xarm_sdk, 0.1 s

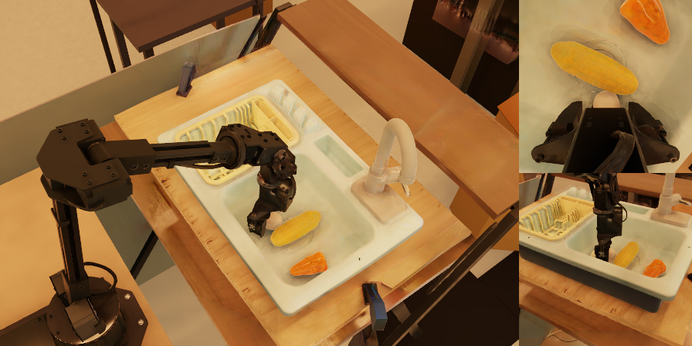R 306 -3 47, -7 -4 -100, -88 -46 8, 55. Camera 51 -384 776, 32 51 -80, 84 -54 0
arm.set_servo_cartesian([306.5, -2.8, 47.3, 175.5, -0.1, -62.4])
arm.set_gripper_position(831)

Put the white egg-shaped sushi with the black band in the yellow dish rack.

arm.set_servo_cartesian([306.1, -3.6, 42.2, 174.9, 0.1, -62.8])
arm.set_gripper_position(223)
